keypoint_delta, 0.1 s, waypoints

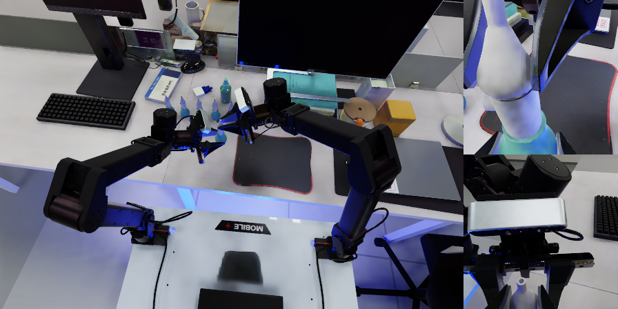R -22 601 443, -97 16 -19, -19 1 98, 19. L -28 669 438, 93 28 24, 25 -1 -97, 38. Camera 819, 1 87 49, 100 -1 0

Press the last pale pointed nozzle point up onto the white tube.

R500498496499514521506513483 L499500500492499535511499462
